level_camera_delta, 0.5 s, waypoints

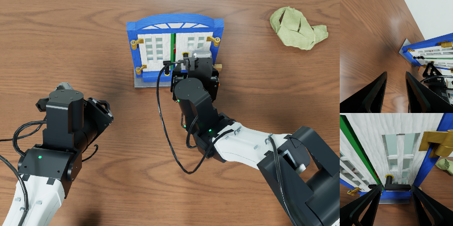R 55 769 406, -3 33 94, 100 5 2, 58. L -157 738 274, 17 73 67, 67 -58 46, 36. Camera 901, 0 94 34, 100 0 0

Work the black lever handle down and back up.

R505484457501500500501 L500500500500500500501
